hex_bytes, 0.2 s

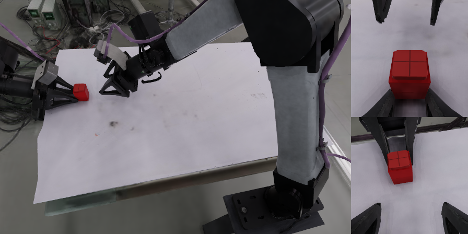R -153 413 388, -83 56 -6, -5 4 100, 60. L -247 448 364, 89 42 19, 21 0 -98, 30. Camera 460, 9 82 57, 99 -11 0

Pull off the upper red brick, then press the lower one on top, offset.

80881889F8828417C356975483381E7ED7757B8CDF
